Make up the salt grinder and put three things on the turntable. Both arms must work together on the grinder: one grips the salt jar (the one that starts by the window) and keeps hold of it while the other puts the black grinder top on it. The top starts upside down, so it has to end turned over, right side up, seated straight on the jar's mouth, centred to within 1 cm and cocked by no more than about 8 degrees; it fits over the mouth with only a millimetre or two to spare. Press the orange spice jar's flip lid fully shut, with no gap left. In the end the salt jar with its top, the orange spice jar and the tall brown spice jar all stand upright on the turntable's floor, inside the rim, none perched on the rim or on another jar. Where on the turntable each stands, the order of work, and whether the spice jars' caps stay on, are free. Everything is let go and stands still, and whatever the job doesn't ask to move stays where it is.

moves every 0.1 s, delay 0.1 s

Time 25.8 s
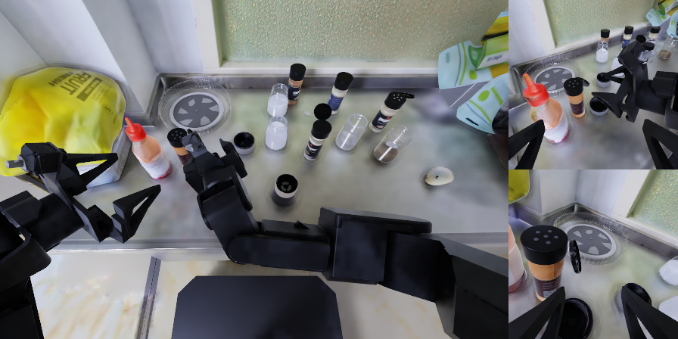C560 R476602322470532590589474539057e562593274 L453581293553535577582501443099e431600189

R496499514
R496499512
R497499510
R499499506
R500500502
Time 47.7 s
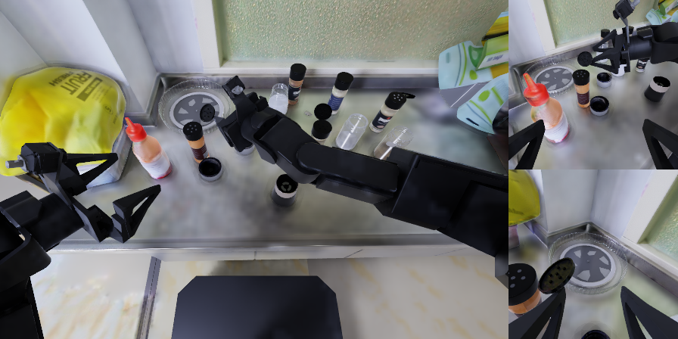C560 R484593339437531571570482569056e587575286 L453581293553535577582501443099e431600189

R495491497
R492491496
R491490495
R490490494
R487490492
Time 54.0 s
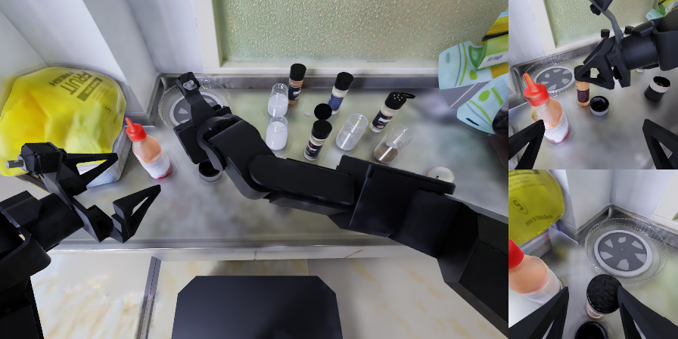C560 R468592327444550566577502564066e567581287 L453581293553535577582501443099e431600189

R500484502504499502505
R500484501504499502500
R499484501504499502500
R499486501504499501500
R497494502503499501500
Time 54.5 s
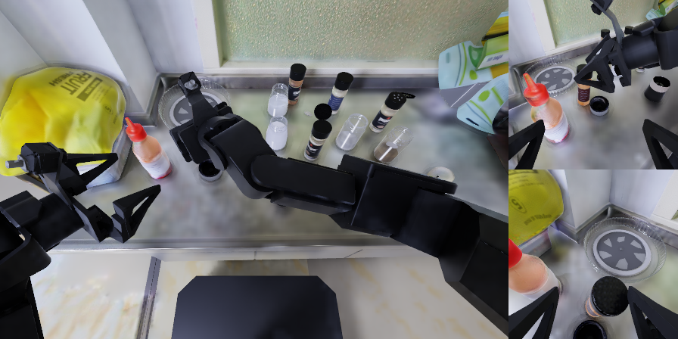C560 R468591327444550566577501564071e568581287 L453581293553535577582501443099e431600189

R496505502
R497518503
R498527503
R498529501
R498529498497500499500
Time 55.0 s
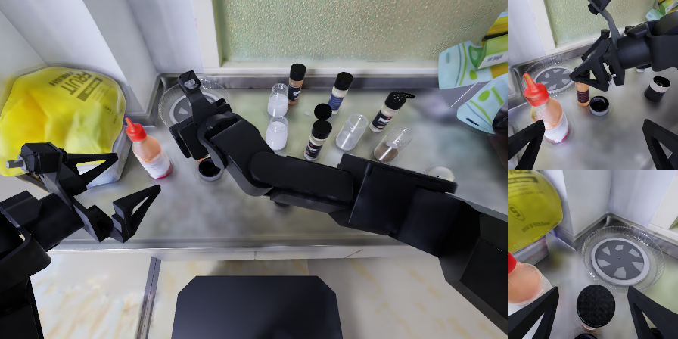C560 R467594330443546568576500565071e568582286 L453581293553535577582501443099e431600189

R498522498
R499519497
R499514496
R499510495
R498508495
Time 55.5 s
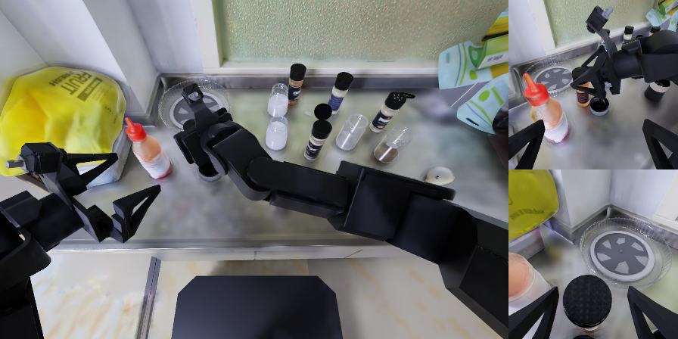C560 R467598331443546568576500565071e568583285 L453581293553535577582501443099e431600189

R498507495
R498507495
R498507495
R498506496498500500460
R498503498499500500460
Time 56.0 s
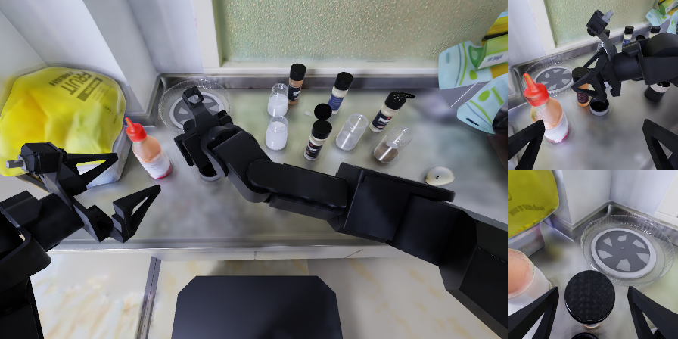C560 R467600330443547567576500565058e568584284 L453581293553535577582501443099e431600189

R499500499500500500473
R500499500500500500493
R499500499500500500493
R500499500500500500493
R498490502
R497480504
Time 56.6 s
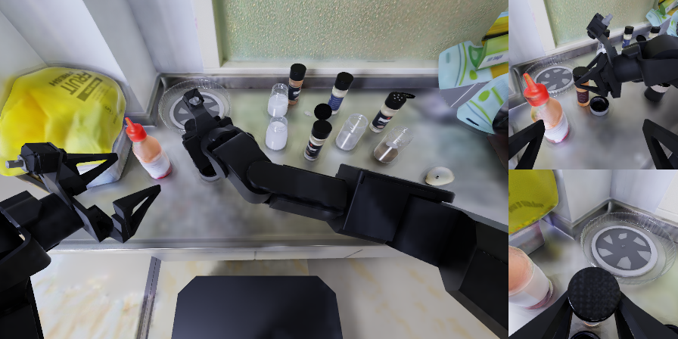C560 R467600330443548567576500565039e567583285 L453581293553535577582501443099e431600189

R492463511
R487447519
R474447536504497504490
R467458548504496504490
R470480560502498501490
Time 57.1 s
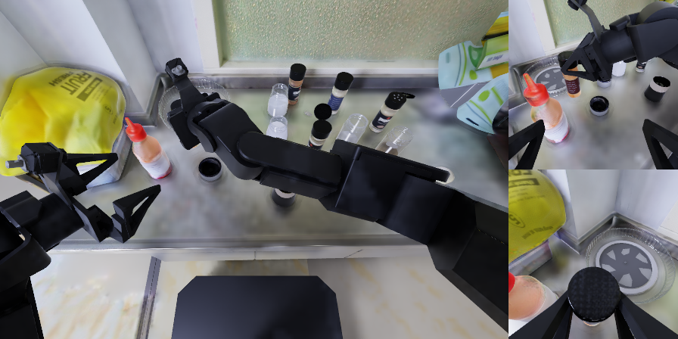C560 R459588338439549563573501569039e561576292 L453581293553535577582501443099e431600189

R471490565501498500490
R478500558
R484507548502502500490
R491518528
R497520519
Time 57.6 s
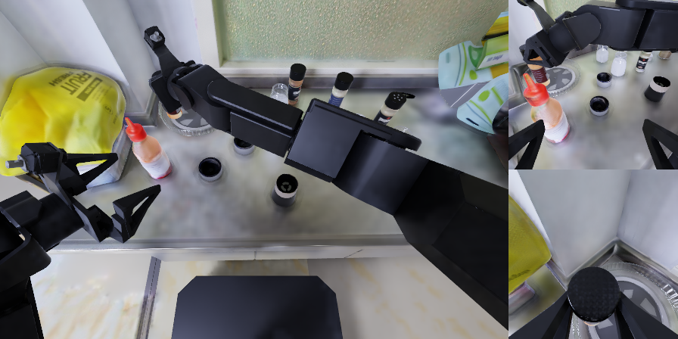C560 R447593358437548561569500572039e549568298 L453581293553535577582501443099e431600189

R499512510e494494502
R497507503e495494503
R496500500
R498496502
R498496502
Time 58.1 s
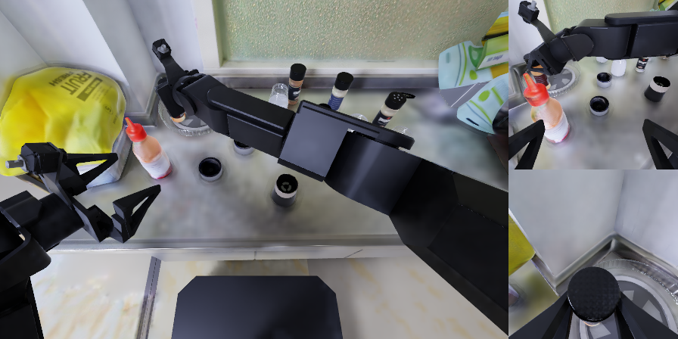C560 R447598360437547562570501571039e547567298 L453581293553535577582501443099e431600189

R498496502
R498496502
R498496502
R499496502
R499496502
R499496501
R499497501
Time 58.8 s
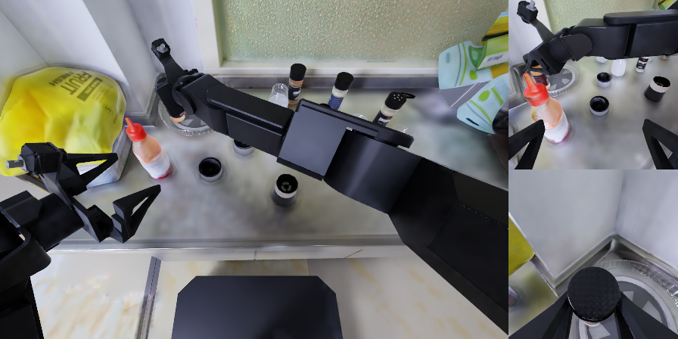C560 R447598361437547562570501571039e547567299 L453581293553535577582501443099e431600189

R499496500
R499496500
R499497500
R499497500
R499497500
R499497500
R499497500
R499498500
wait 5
R500501500
R500503500
R501503500499500500524
R501503500499500500524
R501502500500500500519
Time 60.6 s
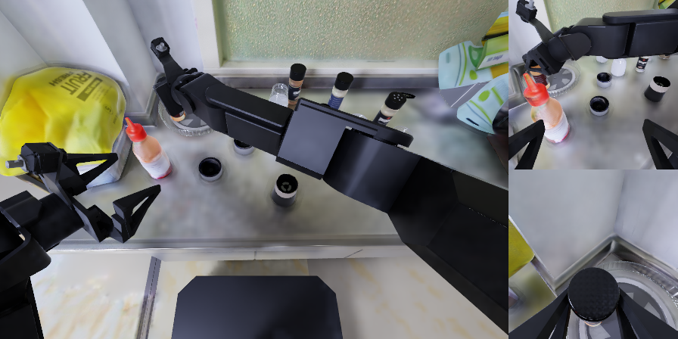C560 R447598361437547562570501571058e546566299 L453581293553535577582501443099e431600189

R502503501
R502502501
R502502501
R502502500
R507494495
R512487489
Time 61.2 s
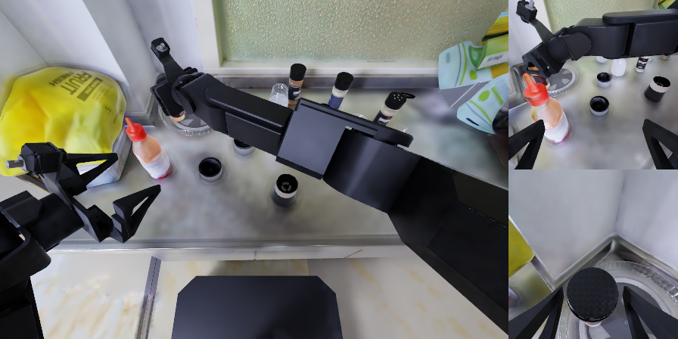C560 R447598361438548562571501571061e548566299 L453581293553535577582501443099e431600189

R519473481
R528468479500500500500
R543472488498505499500
R552476497497508499500
R563482506496512498500
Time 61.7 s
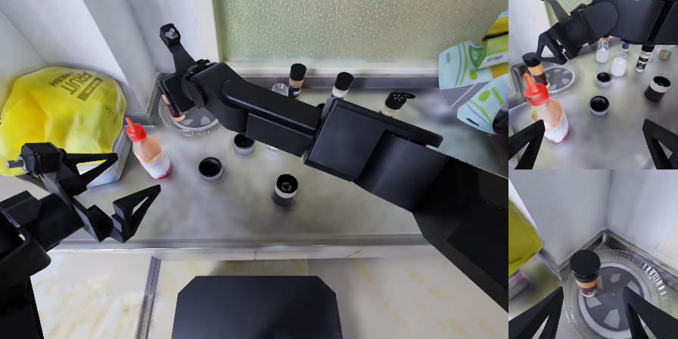C560 R462588354443553563575502566061e561566299 L453581293553535577582501443099e431600189

R570486511495514497500
R569485511495514497500e545487499
R568482513495514498500e543483499
R568480513495513497500
R569482513495514497500
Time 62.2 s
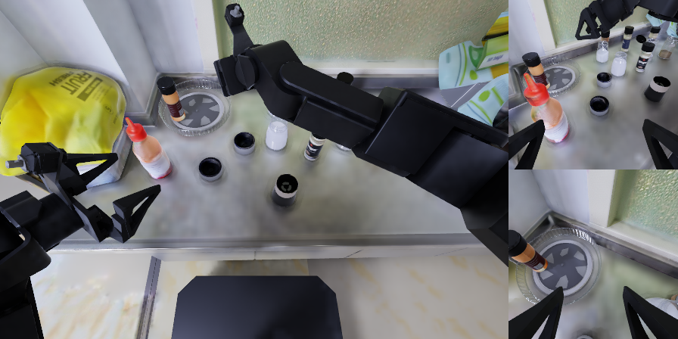C560 R495584360464565567590503544061e580562298 L453581293553535577582501443099e431600189

R570484512495514497500
R570484513494514497500
R565487515495514497500
R559490517496513497500
R538508519497508498500
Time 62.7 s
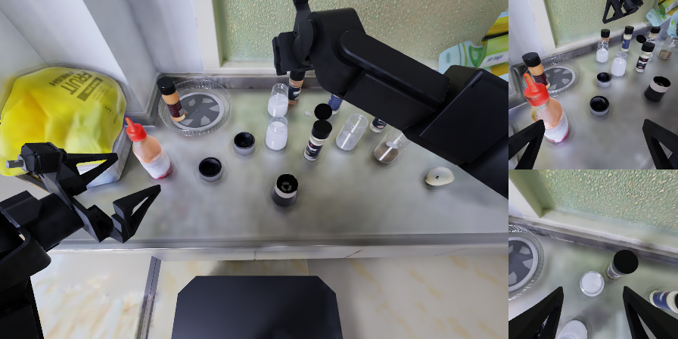C560 R524580366483574565597501524061e593556296 L453581293553535577582501443099e431600189

R524522523499506498500
R512528519498504499500
R504528513498502500500
R498519504
R500511499
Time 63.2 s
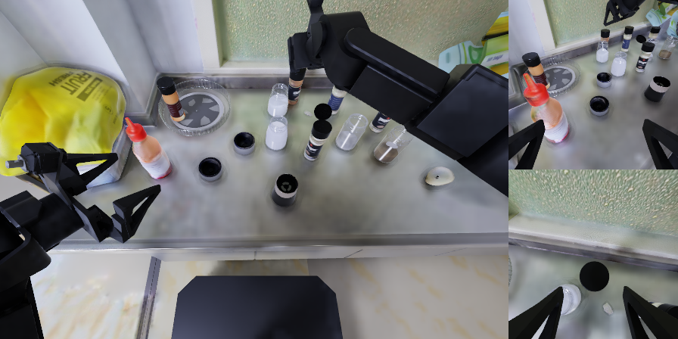C560 R530588375488574566598499518061e594555295 L453581293553535577582501443099e431600189

R501504498
R501503498
R501503498
R501503498
R500503498
hold
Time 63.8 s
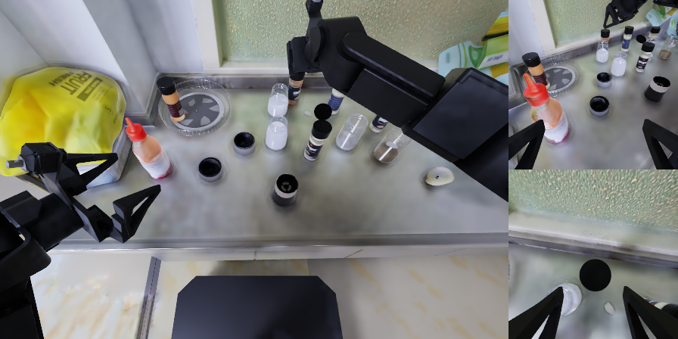C560 R530589374488575566598500518061e593557295 L453581293553535577582501443099e431600189

hold
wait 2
R500506506
R499514511
R500522516
R499526516
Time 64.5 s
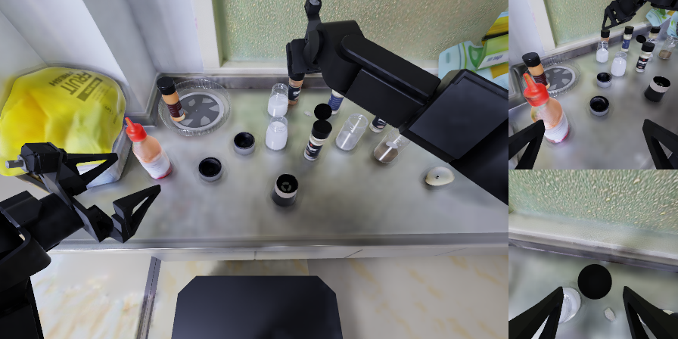C560 R530592377487574566598500519061e592557295 L453581293553535577582501443099e431600189

R500520513
R502515510
R500507505
R499502502
R498500500
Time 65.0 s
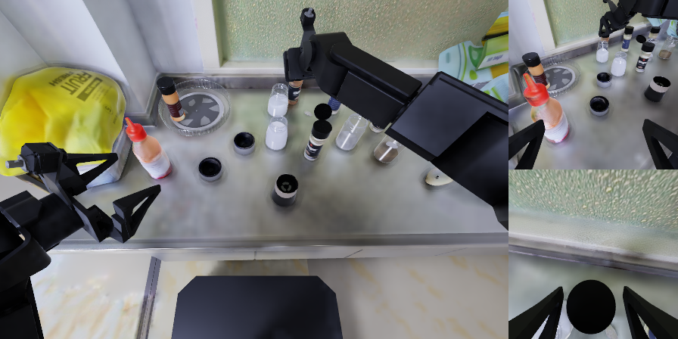C560 R530599382488574566598500518061e588559296 L453581293553535577582501443099e431600189

R498500500
R498500500499500500471
R498500500499500500471
R498499501500500500482
R499499501500500500493
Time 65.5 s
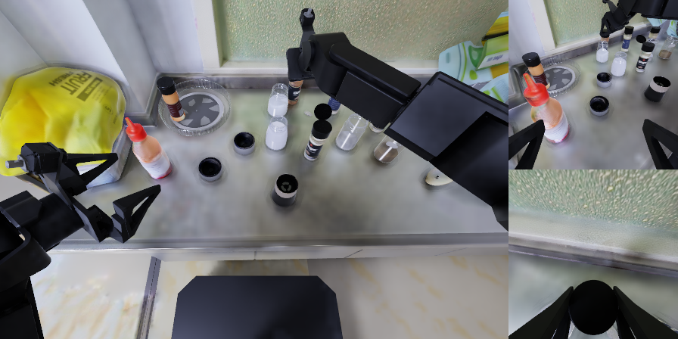C560 R529599382488575565598500518040e588559296 L453581293553535577582501443099e431600189

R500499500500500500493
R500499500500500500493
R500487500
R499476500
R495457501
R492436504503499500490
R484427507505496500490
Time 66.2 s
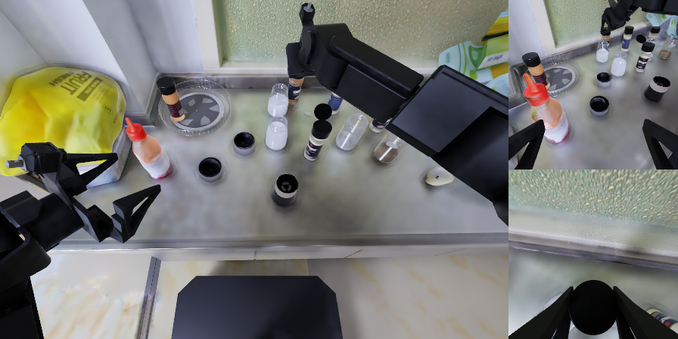C560 R528590380489578562599501517032e587556298 L453581293553535577582501443099e431600189

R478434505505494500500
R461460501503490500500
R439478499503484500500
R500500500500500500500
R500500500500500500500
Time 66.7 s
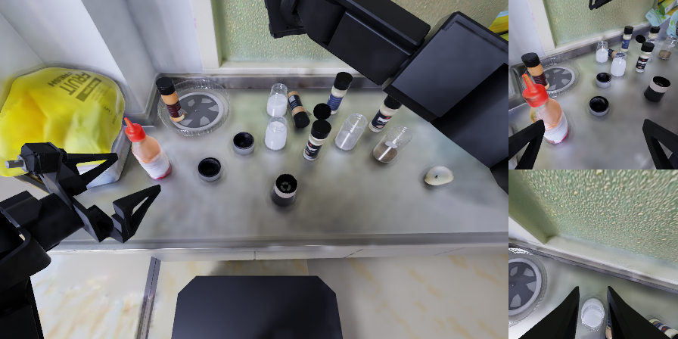C560 R512573381479575563595502530028e583547304 L453581293553535577582501443099e431600189

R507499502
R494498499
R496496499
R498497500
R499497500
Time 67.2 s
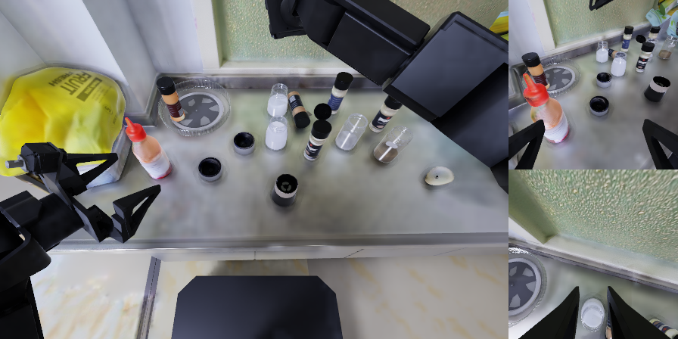C560 R514574382480575563596501529028e583546304 L453581293553535577582501443099e431600189

R504501494496500500507
R510505487491500500507
R522510479484501499512
R533514473480503498509
R543516473478505498513
R541517470477503498509
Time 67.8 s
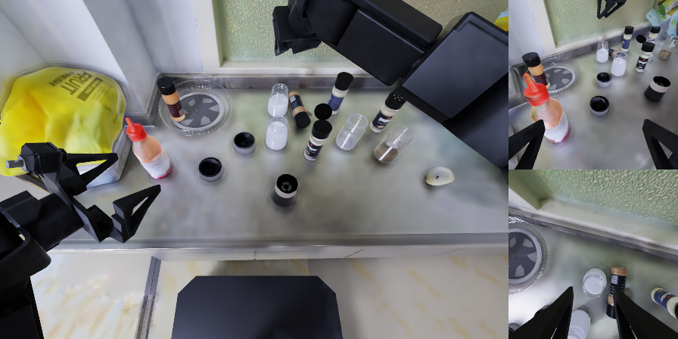C560 R522582369481592535596510527044e588545303 L453581293553535577582501443099e431600189

R535518475480503498510e523484494
R530522477482503498506e520483496
R527526485488501495506
R520527491491502497500
R515534493492502497500e502498500
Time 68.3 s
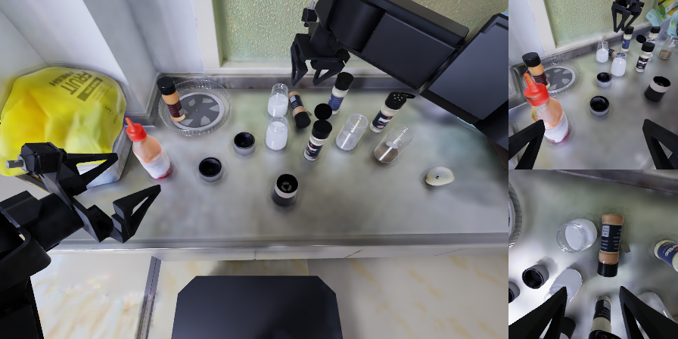C560 R531591359482598509596516521055e594543301 L453581293553535577582501443099e431600189

R511543490492501497500e499500501
R514537494495500494500
R511526498497501497500
R507517497497501499500
R504512495497501499500e500498501
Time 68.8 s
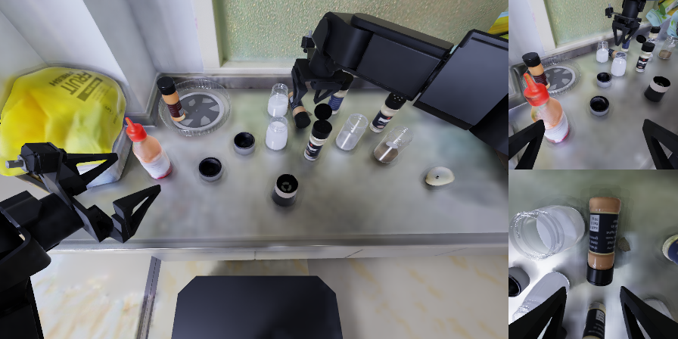C560 R534605356485599501597515520055e593544301 L453581293553535577582501443099e431600189

R502505497e500495501
R504501500
R504496504
R504495504
R503496503
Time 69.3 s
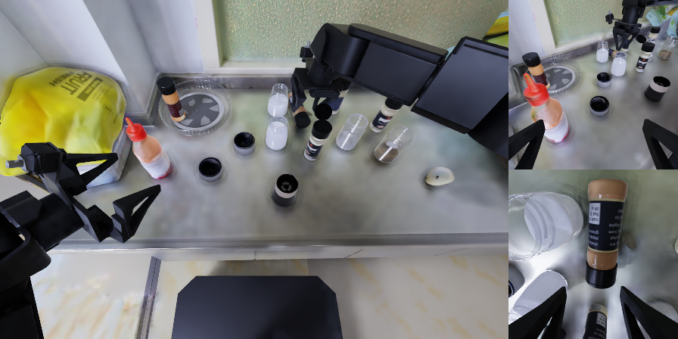C560 R533608355484599499597516520055e593544301 L453581293553535577582501443099e431600189

R503498502
R503500500
R503500500
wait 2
R501506501500501500500
R502512502500502500500
R503519500
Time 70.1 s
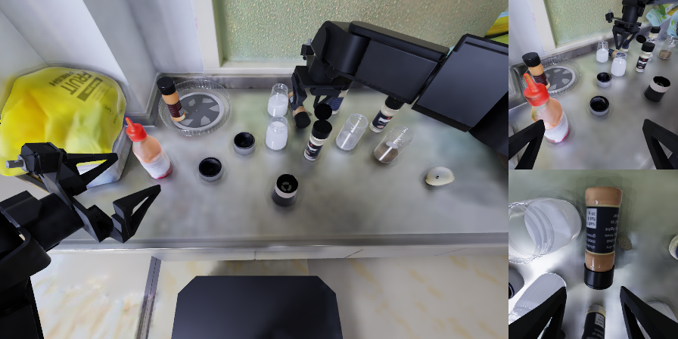C560 R534608357485599501597514518055e592544301 L453581293553535577582501443099e431600189

R500523497499502500500
R496527494e493506501
R493526493e491505502
R494520494
R494514497
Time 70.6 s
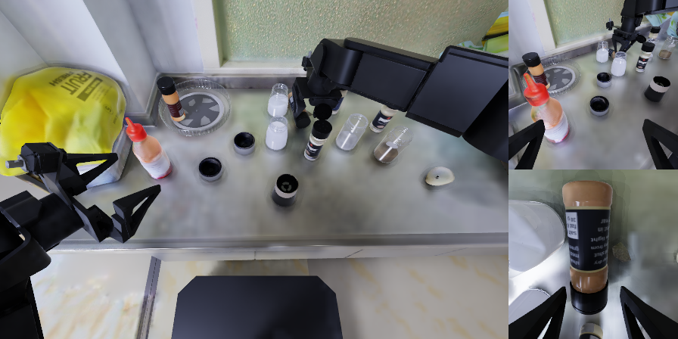C560 R535616357486599501598514516055e591545301 L453581293553535577582501443099e431600189

R494511496
R495510494
R495508494
R495507494
R495507494498499500471
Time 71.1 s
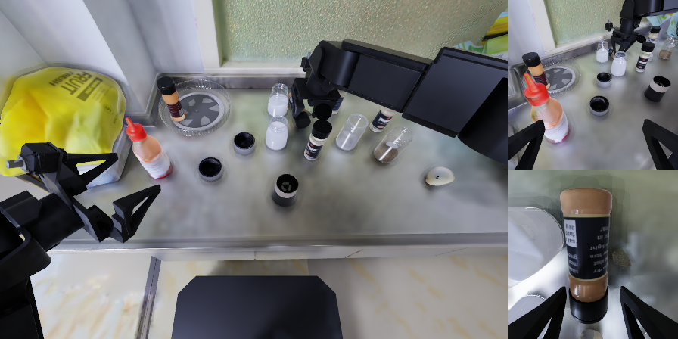C560 R535617357486599502598514516055e590546301 L453581293553535577582501443099e431600189

R496505495499499500471
R497502498500500500482
R499501498499500500487
R498501498499499501487
R499501498500500500487
